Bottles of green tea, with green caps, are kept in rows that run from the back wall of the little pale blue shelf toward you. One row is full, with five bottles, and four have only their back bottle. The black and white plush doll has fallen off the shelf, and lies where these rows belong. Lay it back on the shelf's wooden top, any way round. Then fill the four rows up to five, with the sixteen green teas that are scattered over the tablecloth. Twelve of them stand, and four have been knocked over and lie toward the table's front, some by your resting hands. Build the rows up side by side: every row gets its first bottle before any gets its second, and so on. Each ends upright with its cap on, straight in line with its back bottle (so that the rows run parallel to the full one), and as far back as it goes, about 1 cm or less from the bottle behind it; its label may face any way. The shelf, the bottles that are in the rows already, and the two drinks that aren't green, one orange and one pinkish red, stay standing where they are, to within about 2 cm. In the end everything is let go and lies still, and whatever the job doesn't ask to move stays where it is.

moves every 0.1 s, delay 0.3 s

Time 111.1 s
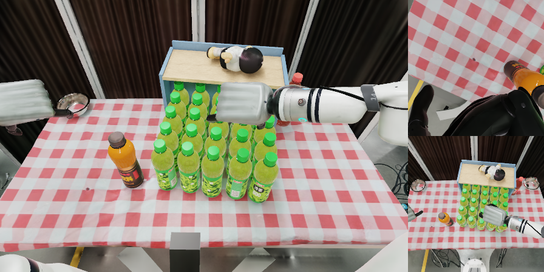C551 R521605345501600508401500514096e608537280 L409605343496600507588500547096e392517270

hold
hold
hold
hold
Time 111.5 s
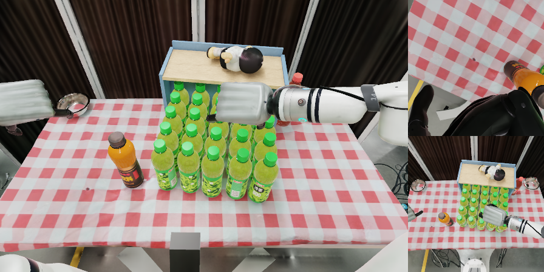C551 R521605345501600509401500514096e608537280 L409605343496600507588500547096e392517270

hold
hold
hold
hold
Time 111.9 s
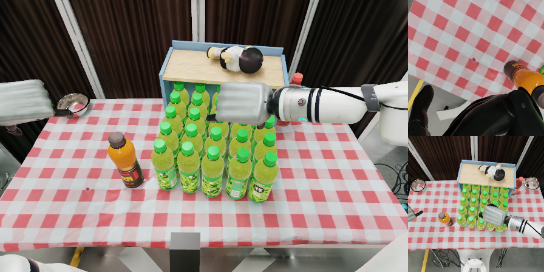C551 R521605345501600509401500514096e608537280 L409605343496600507588500547096e392517270

hold
hold
hold
hold
